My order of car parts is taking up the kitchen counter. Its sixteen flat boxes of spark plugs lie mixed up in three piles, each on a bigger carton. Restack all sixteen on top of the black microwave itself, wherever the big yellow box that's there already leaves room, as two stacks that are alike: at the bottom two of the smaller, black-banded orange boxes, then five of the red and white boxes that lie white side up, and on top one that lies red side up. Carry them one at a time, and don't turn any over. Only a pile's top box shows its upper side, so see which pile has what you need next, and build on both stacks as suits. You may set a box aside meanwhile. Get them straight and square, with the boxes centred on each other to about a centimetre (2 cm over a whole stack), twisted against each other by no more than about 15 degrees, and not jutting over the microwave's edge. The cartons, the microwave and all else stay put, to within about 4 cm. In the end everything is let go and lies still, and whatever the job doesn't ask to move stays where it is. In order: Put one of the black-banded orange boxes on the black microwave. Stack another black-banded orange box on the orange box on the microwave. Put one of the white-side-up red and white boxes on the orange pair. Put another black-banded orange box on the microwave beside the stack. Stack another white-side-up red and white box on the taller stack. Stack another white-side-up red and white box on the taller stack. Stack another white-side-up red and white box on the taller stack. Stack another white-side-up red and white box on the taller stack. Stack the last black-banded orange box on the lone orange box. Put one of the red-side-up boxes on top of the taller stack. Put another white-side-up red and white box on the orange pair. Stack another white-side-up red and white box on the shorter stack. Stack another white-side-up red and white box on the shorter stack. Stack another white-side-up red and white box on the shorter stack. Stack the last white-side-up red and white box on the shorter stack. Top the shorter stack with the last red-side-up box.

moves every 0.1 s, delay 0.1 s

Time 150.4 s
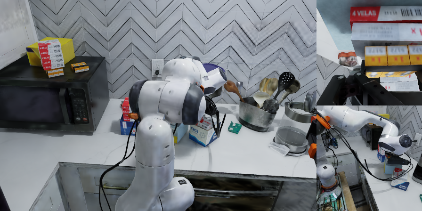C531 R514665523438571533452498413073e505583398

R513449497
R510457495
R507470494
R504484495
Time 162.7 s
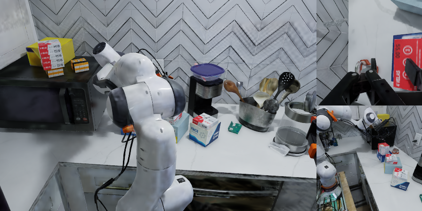C531 R468645539535579551494556417047e491582395

R494537542495500500485
R495530522497500500495
R495522508
R495510494
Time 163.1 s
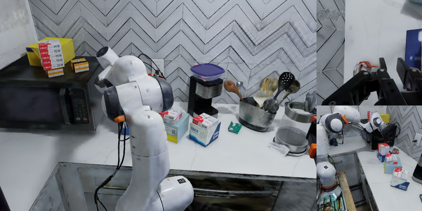C531 R468659554537582545495550413023e484589412

R496501483
R496498472
R495497462
R495496458
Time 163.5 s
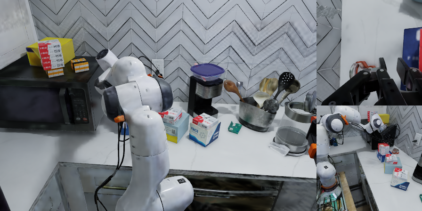C531 R467661552536582544496549413024e484589411

R495495457
R496496464
R498497472
R498482479506501501506
